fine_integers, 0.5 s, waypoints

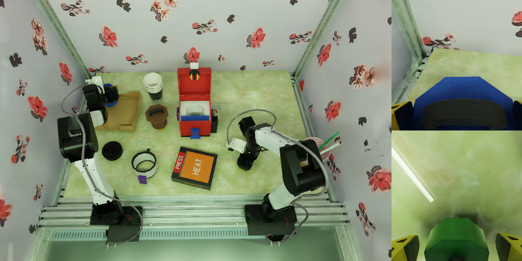R 228 -241 24, -2 -1 -100, 87 -50 -1, 66. L 565 428 117, 91 17 -38, 19 -98 0, 88. Camera -158 -15 985, 49 0 -87, -1 -100 -1
22827,-24083,2406,-27159,-15690,320,6577,56518,42838,11711,-25129,-2398,-16889,8806

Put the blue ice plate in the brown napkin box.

22983,-24105,7509,-27153,-15687,358,6644,51522,41024,14860,-25264,-1883,-16922,8766
